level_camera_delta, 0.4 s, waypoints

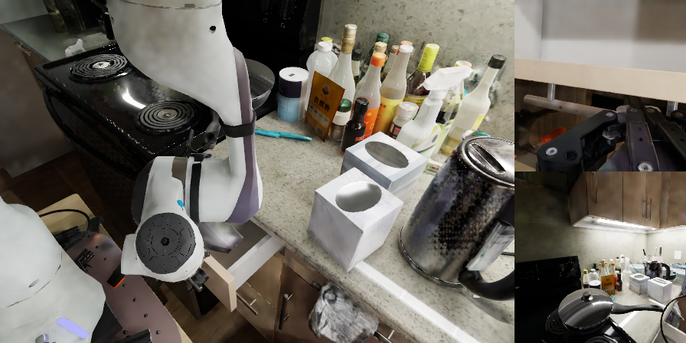R -159 612 365, -14 88 45, 72 41 -57, 0. Camera 534, 0 68 73, 100 0 0

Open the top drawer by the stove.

R495503499500499501499
